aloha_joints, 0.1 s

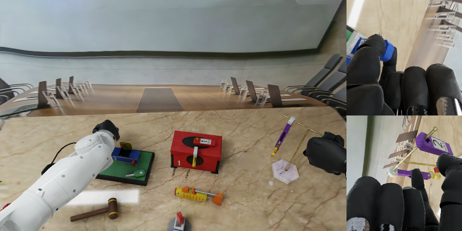R joints -136 -27 123 -120 -123 -24 -13, 426 -421 257, 48 -50 -72, -71 -70 1, 34, tips 4 -125 190, 8 -168 190, -3 -130 114, 11 -124 105, 25 -126 96. L joints 49 -57 -33 -69 96 -4 -25, 614 285 91, 14 49 -86, 98 -20 4, 7, tips -5 146 196, -9 152 182, -25 138 99, -4 131 97, 12 130 94. Camera 33 23 810, 70 -2 -71, -5 -100 -2
[0.851, -0.993, -0.579, -1.196, 1.667, -0.078, -0.443, 0.07, -0.005, 0.146, 0.196, -0.009, 0.152, 0.182, -0.025, 0.138, 0.099, -0.004, 0.131, 0.097, 0.012, 0.130, 0.094, -2.373, -0.479, 2.150, -2.088, -2.146, -0.410, -0.236, 0.35, 0.004, -0.125, 0.190, 0.008, -0.168, 0.190, -0.003, -0.130, 0.114, 0.011, -0.124, 0.105, 0.025, -0.126, 0.096]

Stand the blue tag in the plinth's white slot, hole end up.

[0.832, -1.022, -0.575, -1.157, 1.658, -0.102, -0.447, 0.00, -0.005, 0.147, 0.196, -0.009, 0.153, 0.182, -0.025, 0.138, 0.099, -0.004, 0.131, 0.097, 0.012, 0.130, 0.094, -2.373, -0.479, 2.150, -2.088, -2.146, -0.411, -0.236, 0.38, 0.004, -0.125, 0.190, 0.008, -0.167, 0.190, -0.003, -0.130, 0.114, 0.011, -0.124, 0.105, 0.025, -0.126, 0.096]
